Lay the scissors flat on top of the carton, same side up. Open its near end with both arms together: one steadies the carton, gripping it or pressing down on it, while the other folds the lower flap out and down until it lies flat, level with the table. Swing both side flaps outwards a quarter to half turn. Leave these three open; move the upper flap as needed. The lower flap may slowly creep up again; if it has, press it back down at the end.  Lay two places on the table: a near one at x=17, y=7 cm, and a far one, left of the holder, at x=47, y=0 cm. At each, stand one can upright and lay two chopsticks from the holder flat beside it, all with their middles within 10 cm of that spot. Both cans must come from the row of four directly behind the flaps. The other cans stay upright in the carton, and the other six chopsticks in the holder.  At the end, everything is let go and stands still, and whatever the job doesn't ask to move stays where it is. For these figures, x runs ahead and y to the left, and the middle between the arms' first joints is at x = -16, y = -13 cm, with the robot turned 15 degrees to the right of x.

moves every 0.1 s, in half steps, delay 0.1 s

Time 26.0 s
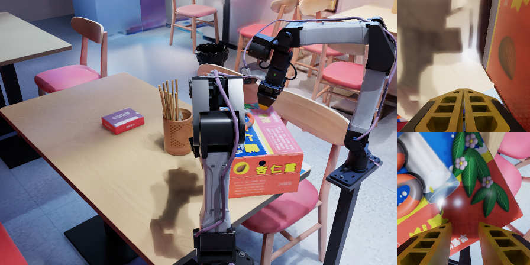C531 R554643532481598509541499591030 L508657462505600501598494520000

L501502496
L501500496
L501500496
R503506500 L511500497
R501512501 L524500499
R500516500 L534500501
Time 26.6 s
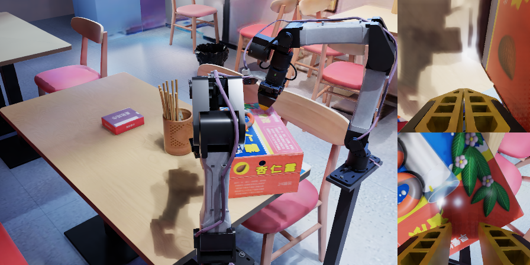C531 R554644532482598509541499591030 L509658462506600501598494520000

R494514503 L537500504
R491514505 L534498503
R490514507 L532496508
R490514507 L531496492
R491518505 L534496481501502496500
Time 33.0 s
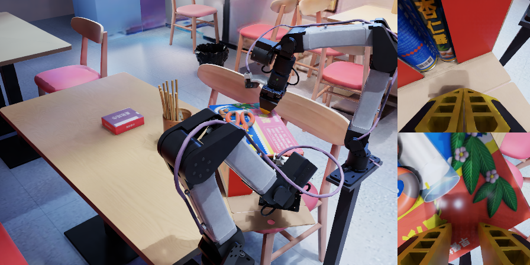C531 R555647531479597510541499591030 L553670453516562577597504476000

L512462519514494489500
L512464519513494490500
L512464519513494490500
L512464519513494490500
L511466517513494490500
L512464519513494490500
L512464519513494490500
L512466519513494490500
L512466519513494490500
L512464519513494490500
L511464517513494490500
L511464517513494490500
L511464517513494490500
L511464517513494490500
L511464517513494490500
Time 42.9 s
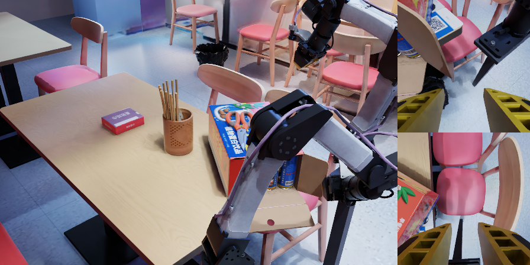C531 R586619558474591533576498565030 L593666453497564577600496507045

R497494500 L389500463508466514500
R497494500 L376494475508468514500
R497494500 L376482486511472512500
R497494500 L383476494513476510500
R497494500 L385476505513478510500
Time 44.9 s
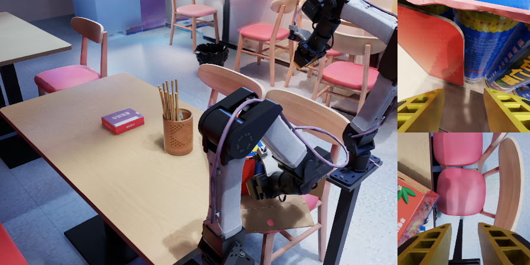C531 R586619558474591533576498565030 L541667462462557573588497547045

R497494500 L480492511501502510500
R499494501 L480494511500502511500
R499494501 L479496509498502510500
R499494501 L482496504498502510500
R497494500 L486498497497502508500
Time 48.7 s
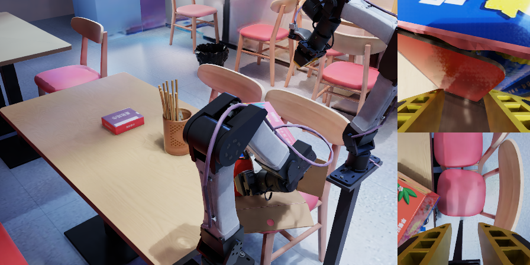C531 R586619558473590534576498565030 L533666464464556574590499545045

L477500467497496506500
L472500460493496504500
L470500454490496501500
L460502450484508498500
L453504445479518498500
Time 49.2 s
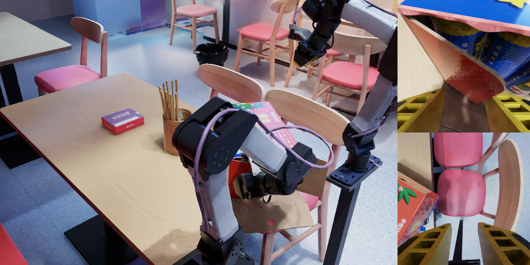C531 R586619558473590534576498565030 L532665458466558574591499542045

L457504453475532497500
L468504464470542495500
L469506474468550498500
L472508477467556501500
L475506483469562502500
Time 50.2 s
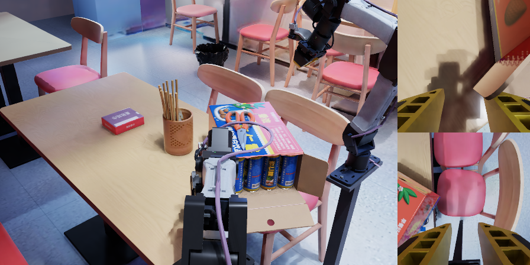C531 R586619558473590534576498565030 L506663448491578562599503510045

L525470526506546492500
L521470527507540493500
L514468531507532493500
L508468531507528493500
L508468531509526492500
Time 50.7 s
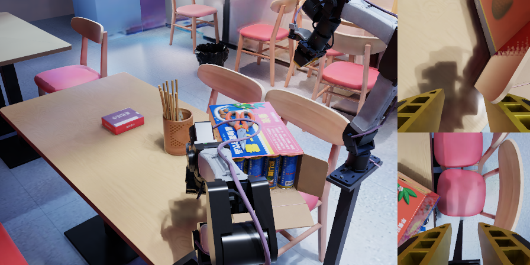C531 R586619558473590534576498565030 L505663449503582558600502491045

L505468531510524493500
L506466533510522493500
L511468528513518493500
L514470526513514493500
L514472523513512493500
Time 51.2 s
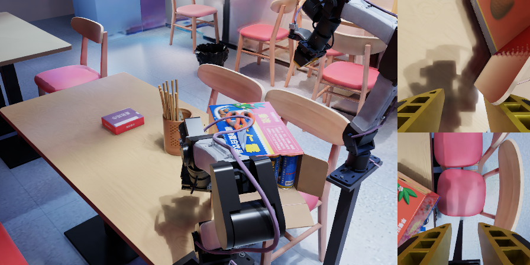C531 R586619558473590534576498565030 L503662450508583555599501483045

L514472523513510493500
L511472523511508492500
L511472523511508492500
L511472523511506492500
L511472523511506492500
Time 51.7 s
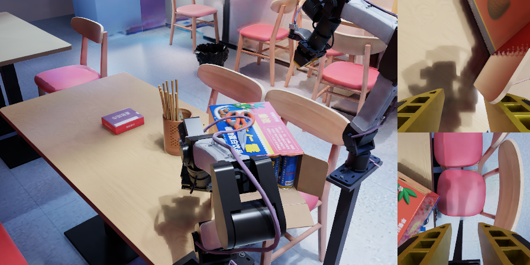C531 R586619558473590534576498565030 L503662450509583555598502482045

L511472523511506492500
L511472523511506492500
L512472524513506493500
L511474523513506493500
L511474523513506493500
L511474523513506493500
L511474523513506493500
L511474523513506493500
L511474523513506493500
L507478519511504495500
L504488513507502496500
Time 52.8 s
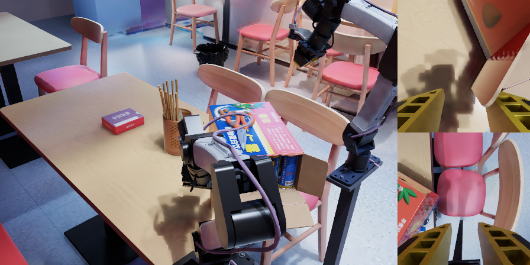C531 R586619558473590534576498565030 L504660452512581557598500480045

L501494507
L500494506
L500496506
L500496506
L500496506
L499496504
L500446506508494500500
L499398504516488502500
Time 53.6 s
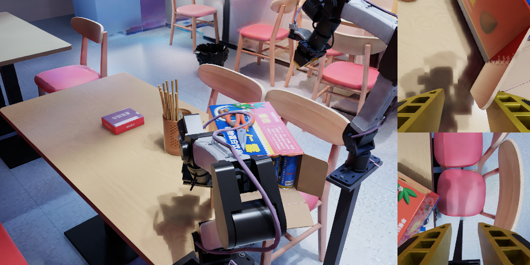C531 R586619558473590534576498565030 L505659453513580559598499479045

L497366514527480502500
L493372515530472502500
L488424528525466500500
L479460545527460499500
L470480565533456499500
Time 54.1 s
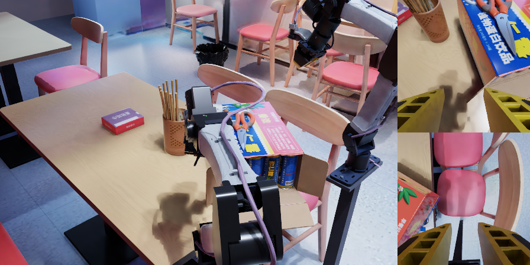C531 R586619558473590534576498565030 L505635458505565576599505489045

L463488577540452501500
L459490584544450502508
L459482587548450504508
L456470590554450504500
L457462588557450504500
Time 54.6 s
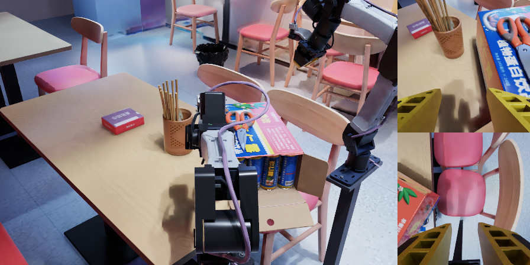C531 R586619558473590534576498565030 L502636473485549586599507513052

L457458585559450504500
L459452584562452504500
L455454583562454504500
L453456581561456503500
L461456557552464500500
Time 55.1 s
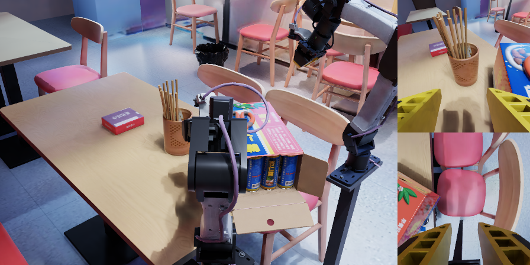C531 R586619558473590534576498565030 L497636490465527590594506535052

L464454552545472498500
L467446549541478499500
L466454552534482498500
L471472533524486499500
L470482523517488497500
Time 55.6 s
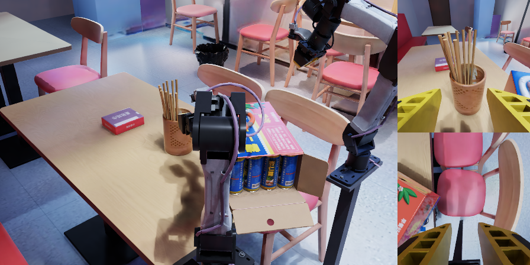C531 R586619558473590534576498565030 L493634502455511589589500545052

L473488518513490499500
L476494521507492499500
L478498518504494499500
L483500517
L484502515
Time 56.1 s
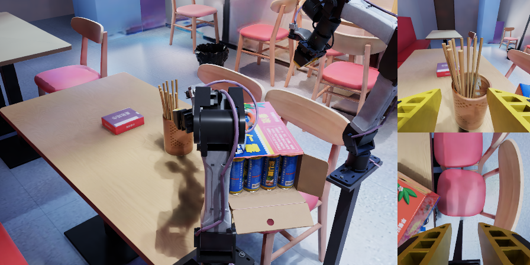C531 R586619558473590534576498565030 L489632507451506587587497549052

L487506515
L487506515
L488504511
L493502507
L496502504
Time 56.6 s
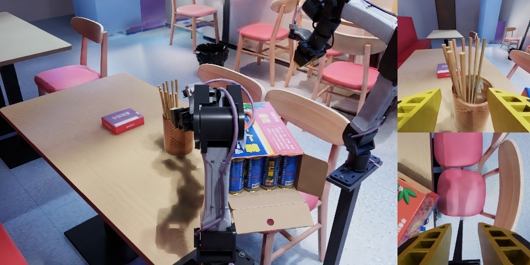C531 R586619558473590534576498565030 L487633509451507587587497550052

L497502503
L497502503
L496502501
L496502501
L496502501
L496502501
L496502501
L496504501
L496502501
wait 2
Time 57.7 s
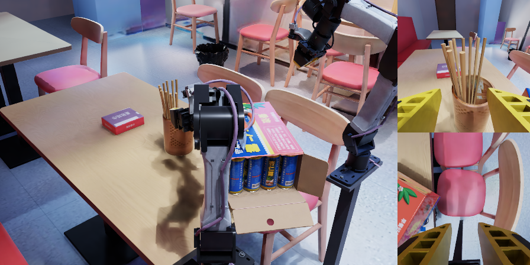C531 R586619558473590534576498565030 L487633510451506587587497550052

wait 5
L488498514
L480496525
L478496529
L484502527
L492508524
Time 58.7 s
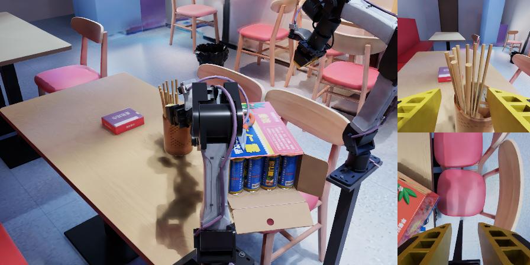C531 R586619558473590534576498565030 L483632513448504586586496552052

L494510523497504500500
L497512517496504499500
L497512514494504500500
L497508514
L497508517
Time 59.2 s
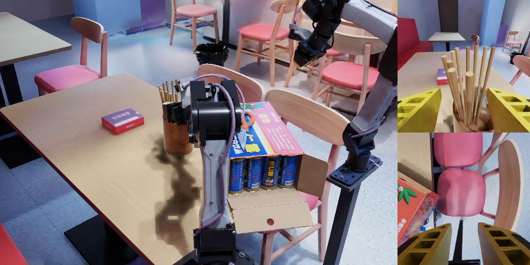C531 R586619558473590534576498565030 L481632517449504586586496551052

L497512517494504500500
L500514511494504500500
L503516506494504500500
L506512503494504500500
L506510503494504500500
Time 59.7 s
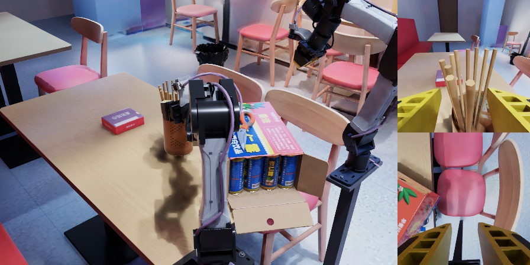C531 R586619558473590534576498565030 L480632519449504586586495551052

L504510501
L504510501
L504510501
L504510501
L504510501
L504508501
L503506500
L503504500
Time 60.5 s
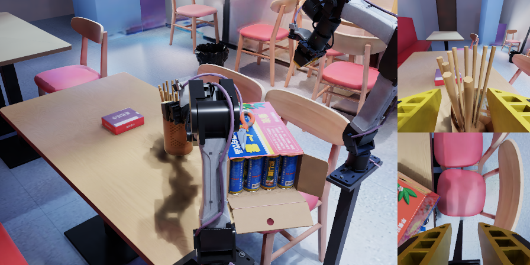C531 R586619558473590534576498565030 L480633519450505587586496550052

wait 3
L504500499
L506500497
L506500497500500500484
L504500499500500500484
L503500497500500500491
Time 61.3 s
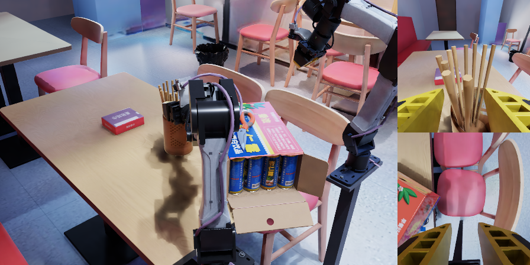C531 R586619558473590534576498565030 L480633519450506587587496550037

L503500497
L506500497
L506500497
L503500497500500500492
L503500497500500500492
L503500497500500500495
L504500499
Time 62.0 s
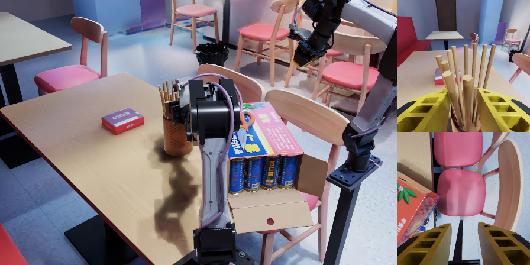C531 R586619558473590534576498565030 L480633519450506587587496550029

L506500497
L504500499
L503500497500500500492
L503500497500500500492
L504500499500500500495
L504500499
L506500497
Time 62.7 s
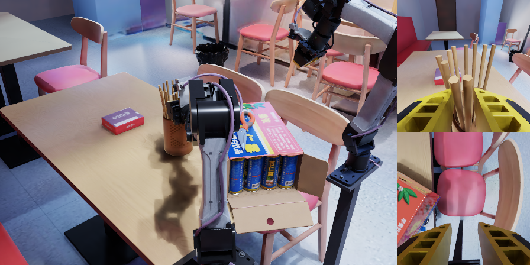C531 R586619558473590534576498565030 L480633519450506587587496550021

L503500497
L504500499500500500495
L504498499500500500495
L504498501500500500492
L504496501500500500494
L504490504
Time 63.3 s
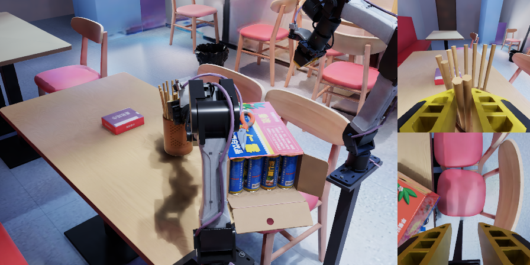C531 R586619558473590534576498565030 L480633519450506587587496550013

L506486506
L504482507
L504478507
L504474504501500501490
L503470500501500501490
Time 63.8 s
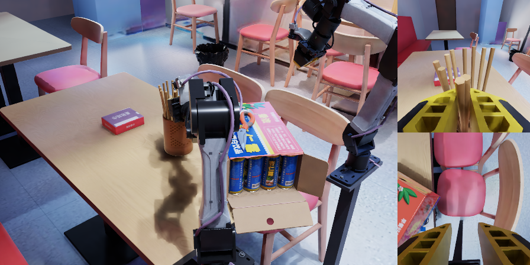C531 R586619558473590534576498565030 L480632520450507587587497550010

L503448497503498500493
L503424497504498501494
L504382496506500500494
L503354494507500502493
L503346492
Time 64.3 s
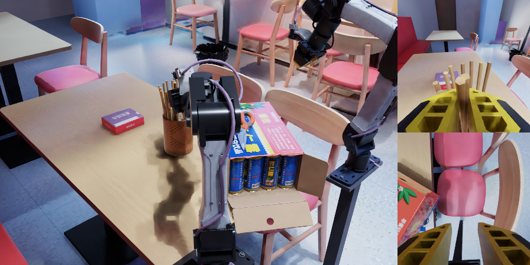C531 R586619558473590534576498565030 L480622522450507587587497550009

L504354490
L504370490
L506380492492500500493
L504426490490500498493
L506468486490500498492
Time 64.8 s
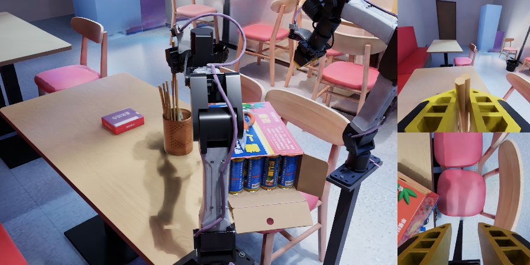C531 R586619558473590534576498565030 L480591524450502587587494550009

L506504486489498500492
L506506489492500500492
L503494489
L503488489
L503484489
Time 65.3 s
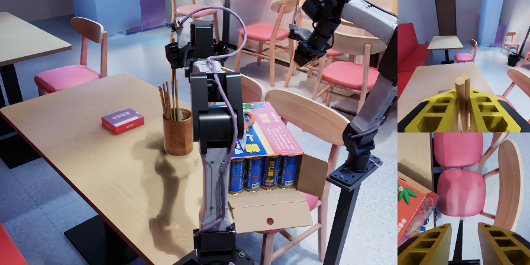C531 R586619558473590534576498565030 L480592523450508586587497550009

L504482490
L504482490
L506482489
L506480489
L506480489
L504480490
L504480490
L504480490506498500492
L506480489506500500492
L504480490506500500492
L503480489
L504480490
L504480490
L504480490
L504480490
L506480489
L506480489
L504480490
L499482459504494490492
L496482429503488477492
L492482414502486473492
L483494405501482466492
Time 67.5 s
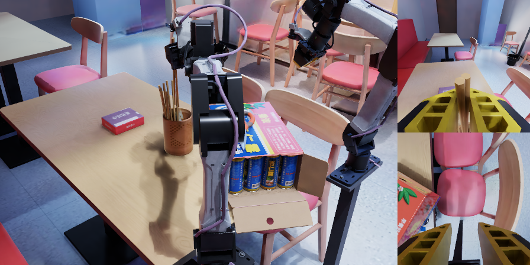C531 R586619558473590534576498565030 L480590519450510586586492551010

L476518403495480460492
L480538425491484464492
L463558433488480462492
L450570437489478457492
L458562451489482466492
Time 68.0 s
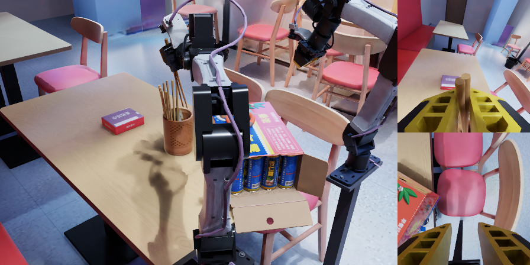C531 R586619558473590534576498565030 L477588504445520581577474558010

L458566460491484464492
L457566469495488463492
L457562472496488465492
L452568474495486463492
L455576479495488460492
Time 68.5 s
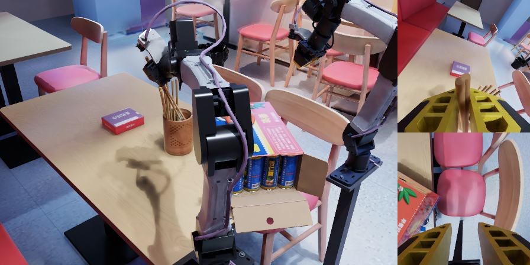C531 R586619558473590534576498565030 L466598497442535574563461567009

L459574484494490465492
L455580485492488463492
L455584485492488460492
L459574486494490465492
L455574485494488462492
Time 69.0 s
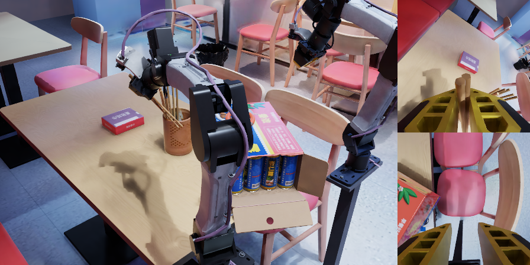C531 R586619558473590534576498565030 L456609494445549568547451574009

L455570485496488462492
L459558486496490465492
L455558485498488463492
L456556486499488462492
L461552488501488466492
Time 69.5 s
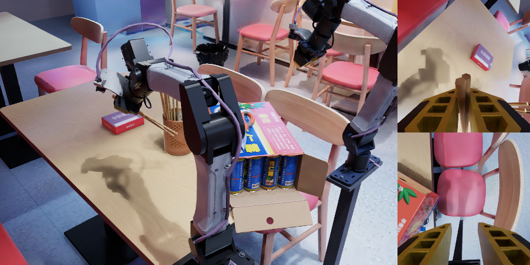C531 R586619558473590534576498565030 L446621490452563561528445579009

L458558485498488463492
L456562486496488462492
L458552488498490466492
L458560485496488465492
L459564484496488462492
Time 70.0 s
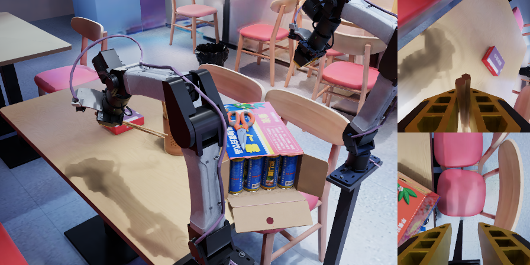C531 R586619558473590534576498565030 L435632487460573556507442581009

L464556485496490465492
L461564488495488463492
L463568491496488462492
L465568495496488465492
L467576501495488463492
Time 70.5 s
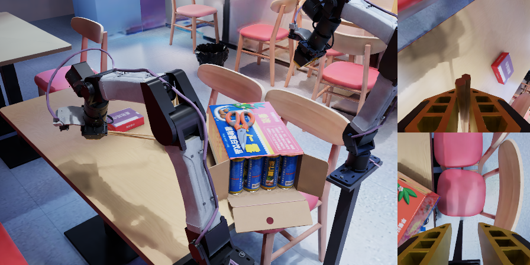C531 R586619558473590534576498565030 L424642486471581552489443582009

L470580509495490463492
L470582518496490465492
L484566510496492473492
L488568511495492474492
L488568517495492474492
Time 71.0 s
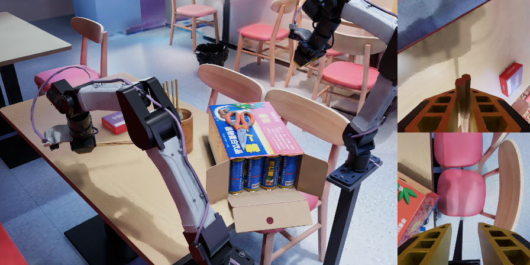C531 R586619558473590534576498565030 L416656489483586549474448581009

L478574526498490474492
L488570514495492477492
L500570500495494480492
L504560493495496486492
L503554494496496490492
